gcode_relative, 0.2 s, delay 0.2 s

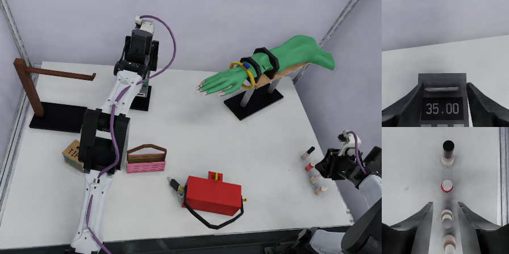R 269 -458 91, 78 0 -62, 0 -100 0, 32. L 659 160 177, 92 -13 -38, -14 -99 0, 56. Camera -118 200 859, 56 -21 -80, -11 -98 18

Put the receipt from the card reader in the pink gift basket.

T1 G91 G1 X0.0 Y0.0 Z0.0 A0.0 B0.0 C0.0 S31.5
T2 G91 G1 X0.0 Y-0.5 Z-0.2 A0.0 B0.0 C0.0 S57.5
